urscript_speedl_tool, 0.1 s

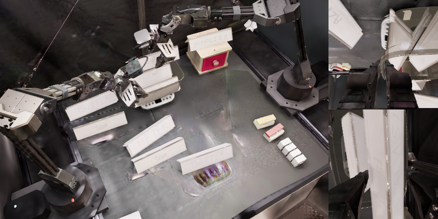R -42 754 750, -39 92 2, -41 -20 89, 62. L -73 809 627, 66 70 28, -40 1 92, 3. Camera 928, 0 82 57, 100 0 0

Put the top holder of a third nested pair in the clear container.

speedl(in_tool([0.002, 0.003, 0.067, 0.00, 0.00, 0.00]), a=5) # right
rq_move(171) # right
speedl(in_tool([0.000, 0.000, 0.000, 0.00, 0.00, 0.00]), a=5) # left
rq_move(255) # left
